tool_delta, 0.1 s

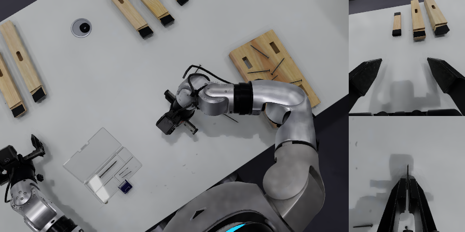R -2 761 114, -25 92 -29, -73 1 68, 1. L -392 741 55, -48 53 70, 85 10 51, 85. Camera 773, 0 98 18, 100 0 0

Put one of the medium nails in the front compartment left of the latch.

R509503490500499501499 L500500500
